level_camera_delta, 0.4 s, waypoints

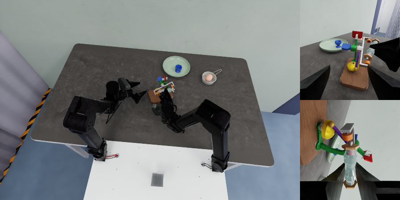R 106 793 537, 4 8 100, -33 -94 9, 20. L -40 775 549, 83 20 52, 54 -3 -84, 69. Camera 911, 1 86 52, 100 -1 0

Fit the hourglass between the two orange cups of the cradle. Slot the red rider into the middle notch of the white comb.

R500501500500500500493 L462514485492487514501
